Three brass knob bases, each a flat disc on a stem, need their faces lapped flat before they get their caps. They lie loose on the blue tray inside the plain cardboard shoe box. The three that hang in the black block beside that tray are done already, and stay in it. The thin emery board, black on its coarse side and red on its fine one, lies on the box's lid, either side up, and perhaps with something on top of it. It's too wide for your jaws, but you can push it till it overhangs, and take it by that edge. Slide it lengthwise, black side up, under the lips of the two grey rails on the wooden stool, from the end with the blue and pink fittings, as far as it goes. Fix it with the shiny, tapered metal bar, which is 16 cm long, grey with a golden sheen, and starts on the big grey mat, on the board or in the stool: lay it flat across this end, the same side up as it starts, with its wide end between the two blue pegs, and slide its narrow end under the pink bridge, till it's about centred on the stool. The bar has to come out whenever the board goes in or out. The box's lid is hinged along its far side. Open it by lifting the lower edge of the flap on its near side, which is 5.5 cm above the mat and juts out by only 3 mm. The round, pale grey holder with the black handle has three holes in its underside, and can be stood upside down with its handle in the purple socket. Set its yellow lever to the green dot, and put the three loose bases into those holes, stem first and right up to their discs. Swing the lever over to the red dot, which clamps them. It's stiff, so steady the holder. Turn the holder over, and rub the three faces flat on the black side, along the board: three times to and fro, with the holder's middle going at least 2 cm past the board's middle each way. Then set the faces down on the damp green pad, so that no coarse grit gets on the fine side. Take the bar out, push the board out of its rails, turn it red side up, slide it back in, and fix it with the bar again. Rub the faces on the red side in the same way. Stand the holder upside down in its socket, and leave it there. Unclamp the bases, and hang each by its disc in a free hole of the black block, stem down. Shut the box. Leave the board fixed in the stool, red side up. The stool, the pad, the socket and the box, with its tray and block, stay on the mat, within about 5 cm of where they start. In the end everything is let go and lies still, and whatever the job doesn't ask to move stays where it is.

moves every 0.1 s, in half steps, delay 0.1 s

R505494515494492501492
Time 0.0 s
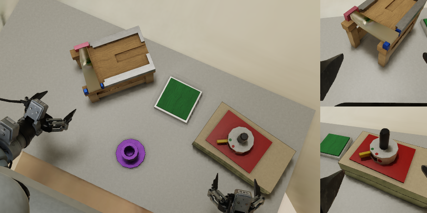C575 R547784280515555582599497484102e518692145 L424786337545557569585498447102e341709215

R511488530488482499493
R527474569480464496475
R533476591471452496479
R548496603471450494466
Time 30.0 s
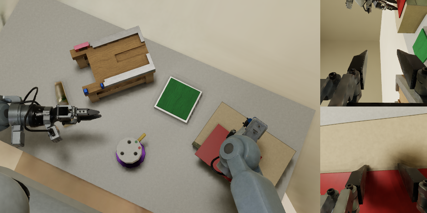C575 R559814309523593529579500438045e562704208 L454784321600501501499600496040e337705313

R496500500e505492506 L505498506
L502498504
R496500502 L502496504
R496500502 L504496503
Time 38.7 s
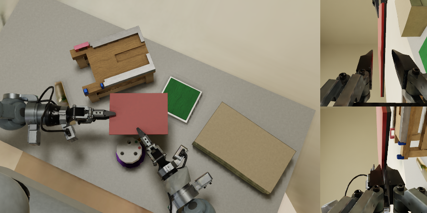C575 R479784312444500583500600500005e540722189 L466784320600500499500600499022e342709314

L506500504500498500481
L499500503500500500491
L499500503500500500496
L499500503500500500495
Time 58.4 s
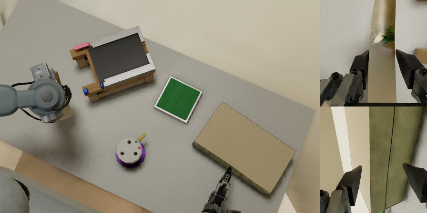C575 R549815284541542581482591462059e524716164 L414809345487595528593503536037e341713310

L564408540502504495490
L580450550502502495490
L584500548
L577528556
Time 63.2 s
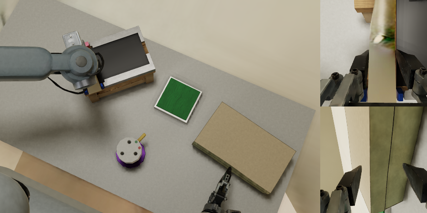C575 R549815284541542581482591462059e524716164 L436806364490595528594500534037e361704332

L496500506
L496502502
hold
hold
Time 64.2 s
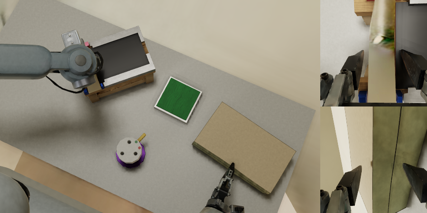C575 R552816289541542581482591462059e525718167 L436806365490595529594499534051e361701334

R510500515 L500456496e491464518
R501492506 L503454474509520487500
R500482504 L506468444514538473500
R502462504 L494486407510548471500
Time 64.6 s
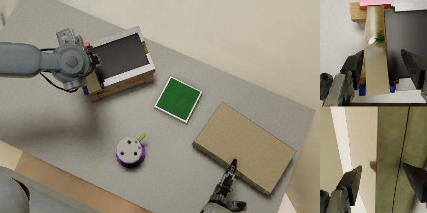C575 R553815291541543581482590461059e526717168 L436797363504593536597488521051e352694332

R504448503 L502490399513552467500
R511428513 L498494396514552469500
R515412522 L494498394512552470500
R526396539e525462483 L494498398511552468496
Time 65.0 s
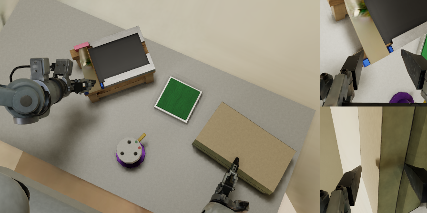C575 R554807291541544580481590460060e529712165 L440794349538584540593465485051e334687323

R536384556e526466489 L489500401512550470500
R544386563 L488502403512548470495e456474457
R542396562 L487504410514548469500e470486466
R547410573 L484506426514542473500
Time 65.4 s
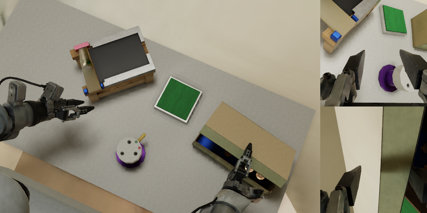C575 R561787300541544580481590460060e536706164 L443790331571565527567448448047e324679314

R553418581 L483506435512538479500
R561436588e518524542 L488506453508526485500
R564450593e512540552 L489510472505516491500
R569474595 L494508483501508497500
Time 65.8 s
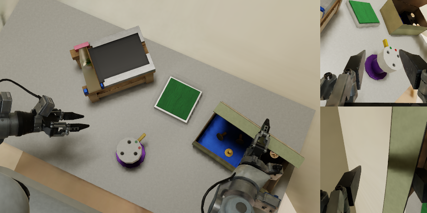C575 R571775316541544580481590460060e542707171 L443789320586550513544444430046e322679312

R572492596 L495508494
R558508578 L497506495
R545514560 L499504494
R524512531 L499504494
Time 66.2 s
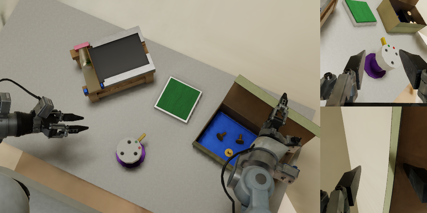C575 R583774333541542581482591462060e544716183 L443789319586549512542444428046e322679312

R510504511 L498504492
L496504493
L496504493
L497504495
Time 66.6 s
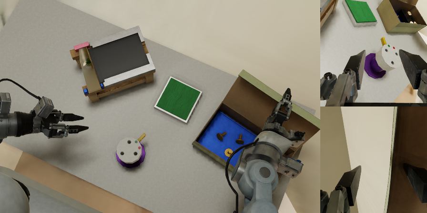C575 R585775335541542581482591462060e544717187 L443789319586549512542444428046e322679312

L497504495
L496504493
L497504495
L497504495
L497504495
L497504495
L497504495
L497504495
L497504495
L498502496
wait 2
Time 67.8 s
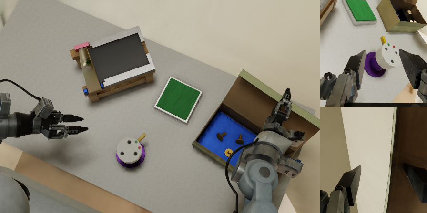C575 R585775335541542581482591462060e544717186 L442790319586550511542444429046e322679312

R488504484
R478506469
R459514440496498497500
R448516421494494496500
R449524427480480492500
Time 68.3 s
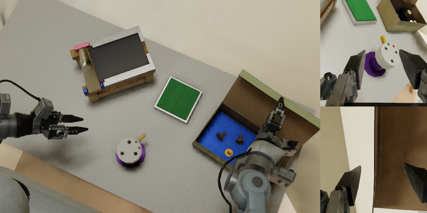C575 R579777327540543581484590460060e544714181 L442790318586550511542444429046e322679312

R462526445469468486500e540430473
R473522462461460484495e554426496
R477524467458458483495
R482520473457456481494
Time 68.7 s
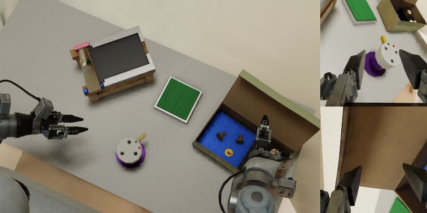C575 R571784316526560576504578437058e551701176 L442790318586550511542444429046e322679312

R478524473457454481500
R479520475460454482500
R481522474458456483500
R483522475457458481495
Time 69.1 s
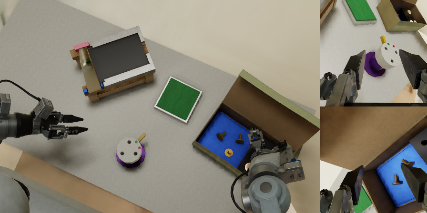C575 R565791310512580559537552423054e560692182 L442790318586550511542444429046e322679312

R484520477459458480495
R480522478460456482494
R480522478459456485500
R485518483464464486500
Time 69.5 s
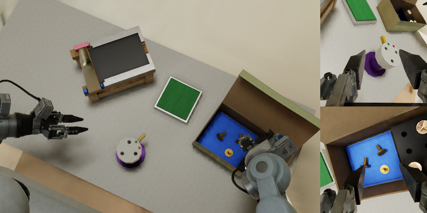C575 R560798302509594534567519429048e562696191 L442790318586550511542444429046e322679312

R488516488471470487500
R490512494482478491500e514498542
R494506496488488495500e519482533
R503500496494494496500
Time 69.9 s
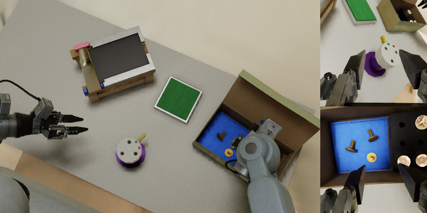C575 R557802299511598517581501441047e563700200 L442790318586550511542444429046e322679312

hold
hold
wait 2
R496518502499500503500
R491536504
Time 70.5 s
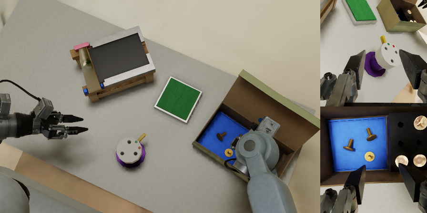C575 R557802299512598516582500443047e564700202 L442790318586550511542444429046e322679312

R476570510494500505490
R468596511490500507490e489538559
R471582510492498506491e498520555
R491554504
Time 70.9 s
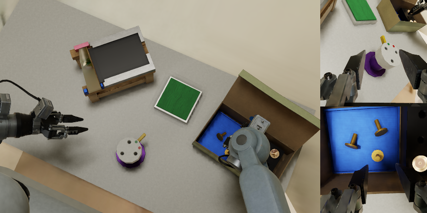C575 R552816301507599512583501444039e561705208 L442790318586550511542444429046e322679312

R498524505
R496508502
hold
hold
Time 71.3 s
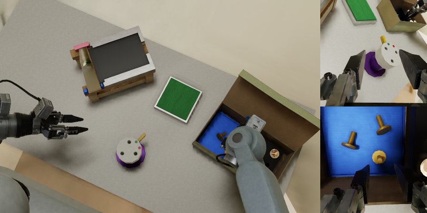C575 R551821301508599511583500444036e561707212 L442790318586550511542444429046e322679312

hold
R498514501
R498528501
R498540496
R499546494e503498530
R499538494498500501482e510488529
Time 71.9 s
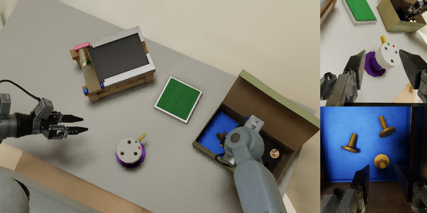C575 R550828302507599512583501444036e560709215 L442790318586550511542444429046e322679312

R505526496497500499482
R504512498497500499469
R499504498498500501478
R501500497500500500489
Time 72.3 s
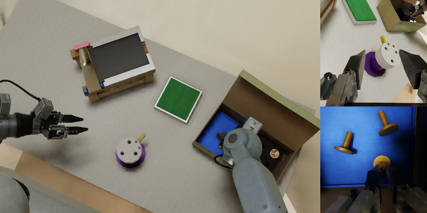C575 R551831302507599511583500444010e561708218 L442790318586550511542444429046e322679312

R500502496500500500492
R500502496500500500491
R500500496500500500492
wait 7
R500480500 L515500499492498493500
R500460500 L529498499485496487500
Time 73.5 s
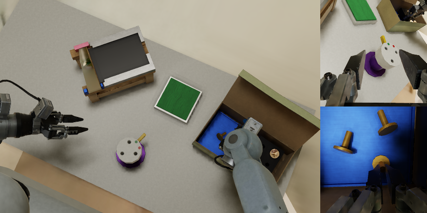C575 R551830301507599511583500444009e562706216 L443790318587548511541441431046e323681312

R498426505 L556496501471490477500
R494400510504500503492e532442484 L576496505457486467500
R487376515508500507492e536428473 L586498502454488465500
R485364510510500506492 L585502505454486465500
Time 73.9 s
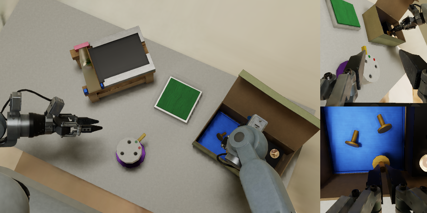C575 R550812301505599512582503442009e566697212 L458789317595531507530416455046e330693314

R480358510511498508492 L587500504453486463500
R478356513511498508492 L585502501451486464500e557598474
R477366516514500511492 L572504505458486469500e549586467
R468376516516502514492 L561502506465488475500
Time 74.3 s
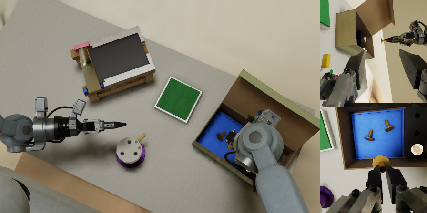C575 R547787302499598518581511442009e570685204 L474788316599510509511402485046e340708313

R458396514521502521492 L540504505478492482500
R449412518528504526492 L525502506488494488500
R439438512531506532492 L509504505494498496500
R427456511534506537492 L504500503
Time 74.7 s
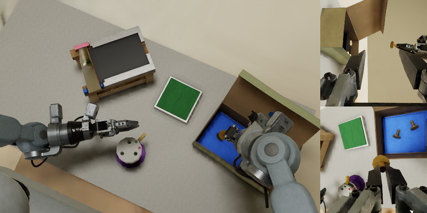C575 R537766306483592535575535444009e571673194 L482789316599500513500400501046e347718309

R415480508537508544492 L500498504
R408496507542508549492 L501498506
R402510501541508551492 L501498506
R407514501541510551492 L501498506
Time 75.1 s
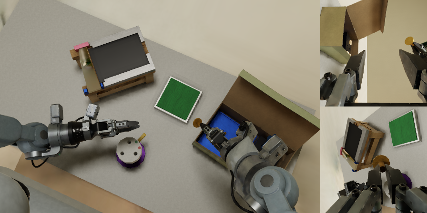C575 R519758310459565563554574459009e569666187 L482789316599500513500400501046e347718309

R408522503540510549492 L500498504
R410528502538508550492 L500498504
R426560503532506542492 L500498504
R442590504526508534492 L500498504
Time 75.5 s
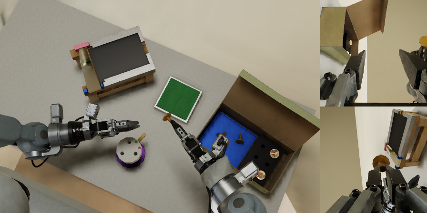C575 R499760313445519582517598488009e565685191 L482789316599500513500400501046e347718309

R459610502519506524492 L502498504
R469622500512504516492e429634528
R487594502507504510492e442594517
R499564503504504507492
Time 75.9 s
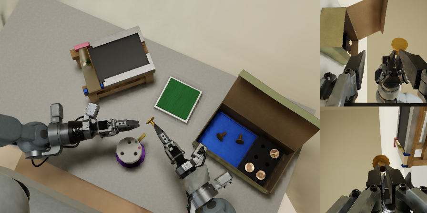C575 R491778313446502584502600499009e557708197 L482789317599500513500400501046e347718309

R507528505
R504512503
hold
hold
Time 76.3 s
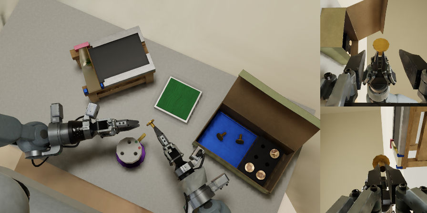C575 R492783313447500585501600501009e553714199 L482789317599500513500400501046e347718309

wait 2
L513500500
L528500502
L538498504
L538500506503500501500
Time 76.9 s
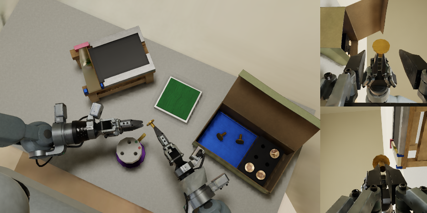C575 R492784313447500585500600500009e553714199 L486789317599500513500400501046e349719309

L530502503503500501489
L521500503502500499489
L509502500502500499460
L503502501500498500462
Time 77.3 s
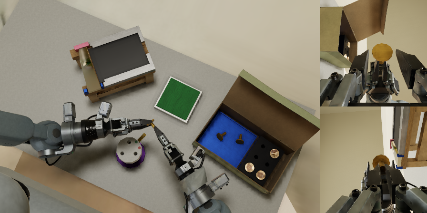C575 R492783313447500585500600501009e553714199 L491789317599500513500400501032e353722310

L498500501500500500473
L497500499500500500473
L497502499501500502473
L497502499
L500502500
L500502500
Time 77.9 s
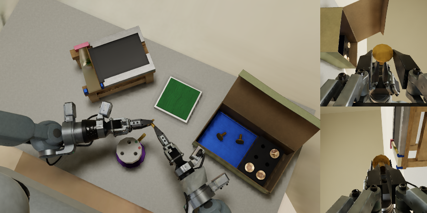C575 R492783313447500585500600501009e553714199 L492789318599500513500400500027e353722310

L497500499
R500500500500500500516 L497500499
R500500500500500500516 L498502501
R500500500500500500513 L500502500
hold
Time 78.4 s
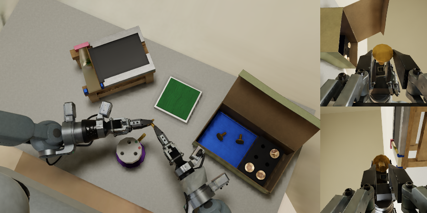C575 R492783313447500585500600501021e553714199 L492789318599500513500400500027e353722310

hold
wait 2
R511500481
R524500464
R538508459505484487500 L491506487526510507490
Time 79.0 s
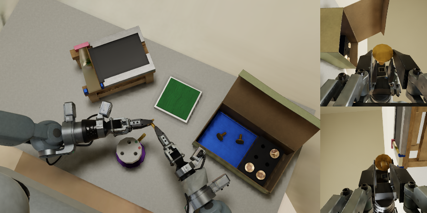C575 R493783311447499585500600501023e553713199 L492789318599500513500400500027e353721310

R541514465512468474500 L486514476550520516490
R556514491519460462500 L479516479558522518490
R554518500521452456500 L481512476558522518490
R556516510524448457506 L481512471558524518490
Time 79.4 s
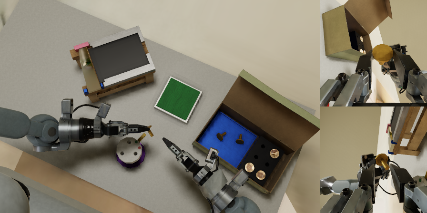C575 R499785304427504568518597514023e557710204 L489792314600509501509407464027e351717314

R554516514524448457506 L481512471558524518490e483468520
R553518512524450457506e512492579 L481512476558524518490e481468516
R554514511524450457500e509486578 L483510475557522517490
R554512514524450457500 L485506474557522517490
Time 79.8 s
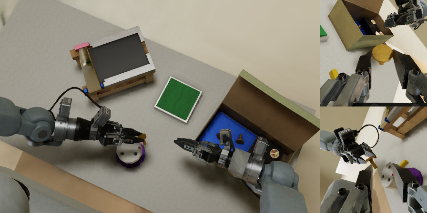C575 R508789303409520536535584541029e561708221 L485795309596526491511434426027e348710319

R551510513525448456500 L482508469557524517490
R547512510526448458505 L482510469558524518490
R546512508524448459505 L482512469556524519490
R546512508524446459505 L485512469548522516490
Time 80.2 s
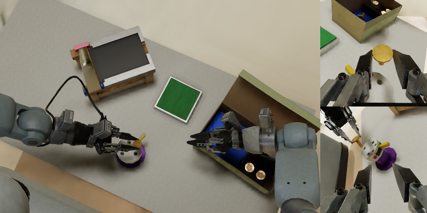C575 R517793303411546506537562569032e563702235 L482797303590543490502475403027e347704323

R544512507525444461500 L486516476545518514490e496498497
R539514507525444465500 L490520485524510508490e498510492
R539518507526442467500e508454547 L497522488
R541522507527440469505e505454542 L499518498
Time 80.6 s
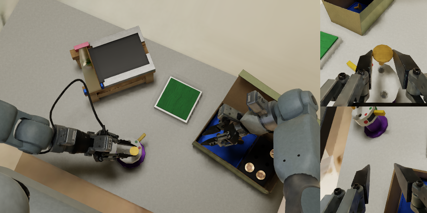C575 R528798303430569484518539590035e564695245 L480800299585552493492499400027e347703324

R543524501527438469505 L497508499
R540528500527440473505
R537528502526438476500
R537530502524436477500
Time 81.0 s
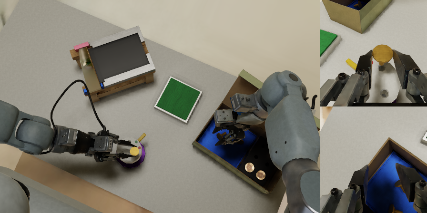C575 R539804304458587475482519596040e565688251 L480802299585553493492499400027e348704323

R533530504525436479500
R532532502525438479505
R534530497525438479505
R534530497525436479506
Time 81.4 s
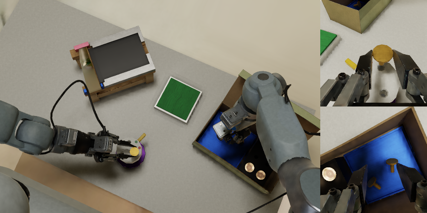C575 R550812306486597480442509581043e566685251 L480802299585553493492499400027e348704323

R531532496524436477500
R529532495523438478500
R528534493523438480500
R526532489521446483500
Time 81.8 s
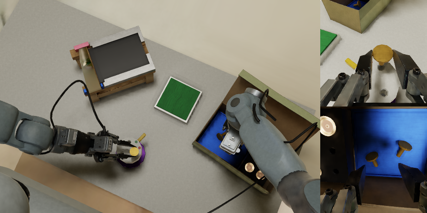C575 R560818309511599499412510547047e568683246 L480802299585553493492499400027e348704323

R521530483515456486500
R512520488510472488500
R505514488505482493500
R499508494502490499500
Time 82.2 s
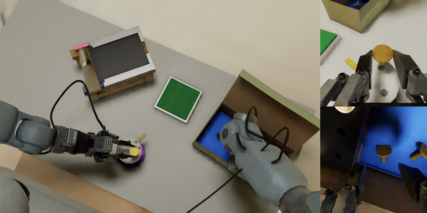C575 R565822310520597514404516522047e570683241 L480802299585553493492499400027e347704323

R500506491
R502502495
R502502495
R502502495
